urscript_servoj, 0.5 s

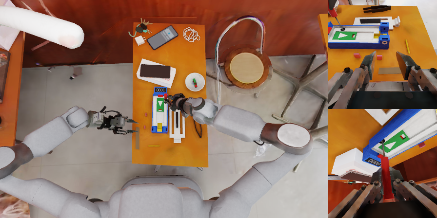R joints 44 40 -97 111 -84 20 -9, 511 -44 103, 43 52 -74, -77 64 0, 16. L joints -44 -29 108 -104 -60 -13 40, 369 104 90, -3 -81 -59, -100 3 0, 39. Camera 118 -30 1391, 25 0 -97, -1 -100 0
servoj([0.7647, 0.6964, -1.6956, 1.9426, -1.4575, 0.3404, -0.1511]) # right
rq_move(210) # right
servoj([-0.7727, -0.5015, 1.8898, -1.8201, -1.0390, -0.2246, 0.7051]) # left
rq_move(141) # left

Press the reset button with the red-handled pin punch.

servoj([0.7559, 0.6978, -1.7001, 1.9376, -1.4655, 0.3335, -0.1560]) # right
rq_move(255) # right
rq_move(138) # left
